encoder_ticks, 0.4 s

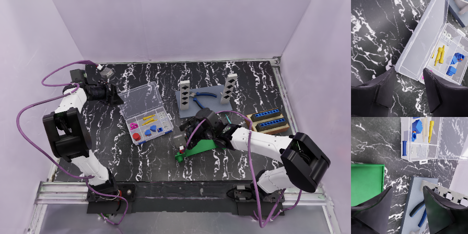R joints 48 80 41 -1 -15 -74, 249 -9 105, 30 72 -63, 65 33 69, 53. L joints 17 100 72 -34 48 32, 396 305 125, 51 -62 -59, -57 -76 31, 46. Camera -186 13 939, 51 2 -86, 1 -100 -2
2596,2957,2516,2033,1878,1209,53,2237,3184,2868,1661,2590,2409,46

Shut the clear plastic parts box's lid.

2596,2957,2518,2032,1878,1209,53,2183,3116,2897,1454,2544,2697,40
